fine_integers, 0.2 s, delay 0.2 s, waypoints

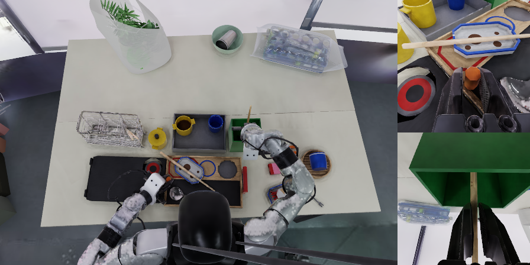R 374 -163 136, 58 -2 -81, 1 100 -2, 7. L 218 112 62, 62 -61 -50, -70 -71 0, 16. Camera -26 20 1103, 37 -1 -93, -3 -100 0
37422,-16279,13607,61,25228,-303,706,21760,11180,6247,22487,-9227,13028,1630

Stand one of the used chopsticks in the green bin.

37720,-16255,13873,198,25037,-170,2196,21767,11156,6300,22476,-9112,12945,1070
